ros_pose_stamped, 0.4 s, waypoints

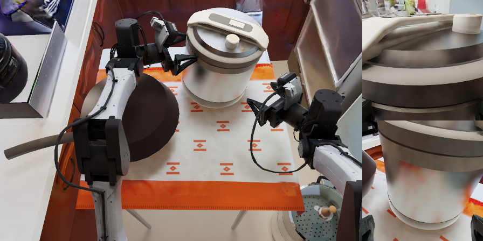R 444 -152 196, 76 61 -22, 62 -78 -4, 89. L 583 53 244, 35 -92 -17, -94 -35 -2, 88. Camera -1 19 852, 49 7 -87, 2 -100 -7
right_pose: {position: {x: 0.4440, y: -0.1523, z: 0.1961}, orientation: {x: -0.740, y: -0.244, z: -0.586, w: 0.220}}
right_gripper: {position: 0.0886}
left_pose: {position: {x: 0.5826, y: 0.0531, z: 0.2438}, orientation: {x: 0.623, y: -0.443, z: 0.534, w: 0.361}}
left_gripper: {position: 0.0880}

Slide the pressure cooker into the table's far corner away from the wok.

right_pose: {position: {x: 0.4554, y: -0.1073, z: 0.2109}, orientation: {x: -0.754, y: -0.134, z: -0.632, w: 0.118}}
right_gripper: {position: 0.0882}
left_pose: {position: {x: 0.5755, y: 0.0288, z: 0.2297}, orientation: {x: 0.589, y: -0.491, z: 0.511, w: 0.387}}
left_gripper: {position: 0.0879}
